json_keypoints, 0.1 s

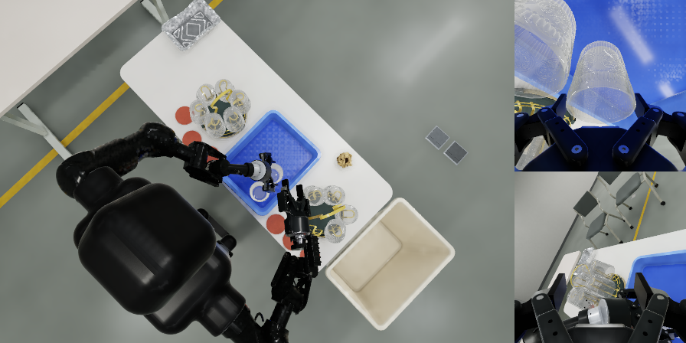R 365 -154 338, 63 74 -23, 36 -54 -76, 77. L 379 -81 82, 34 -28 -90, 63 77 0, 87. Camera 211 -150 1388, 9 9 -99, 72 -70 0
{"right": {"points": [288.6, -242.9, 365.1, 347.3, -127.9, 374.5, 381.9, -180.5, 300.7]}, "left": {"points": [337.8, -47.2, 189.8, 412.4, -39.5, 82.0, 344.8, -122.1, 82.1]}}

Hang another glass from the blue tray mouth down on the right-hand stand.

{"right": {"points": [267.1, -237.8, 379.3, 335.1, -139.1, 428.8, 364.1, -162.4, 337.7]}, "left": {"points": [337.8, -47.1, 189.9, 412.7, -39.1, 82.1, 344.7, -122.3, 82.2]}}
